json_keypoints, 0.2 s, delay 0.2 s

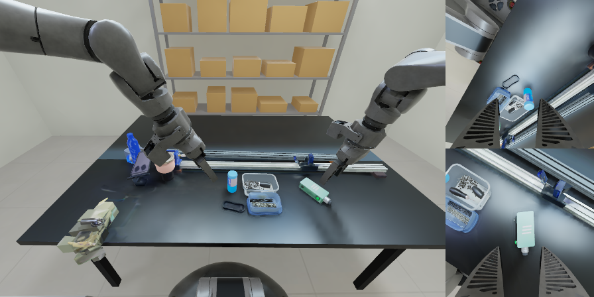R 389 -381 133, 15 9 -98, 51 -86 0, 79. L 334 80 210, 25 -34 -91, 80 59 0, 79. Base. Camera -119 26 596, 84 0 -55, 0 -100 0
{"right": {"points": [370.2, -391.9, 251.4, 363.5, -338.3, 133.4, 414.1, -423.1, 133.3]}, "left": {"points": [304.1, 120.7, 318.4, 373.7, 109.3, 209.5, 294.4, 50.6, 209.6]}, "base": [0.0, 0.0, 0.000]}

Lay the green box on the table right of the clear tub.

{"right": {"points": [368.3, -393.4, 250.5, 360.9, -339.2, 132.5, 412.3, -425.5, 132.4]}, "left": {"points": [304.2, 120.6, 318.5, 374.5, 109.6, 209.7, 294.0, 49.9, 209.8]}, "base": [-0.3, 0.3, -0.001]}
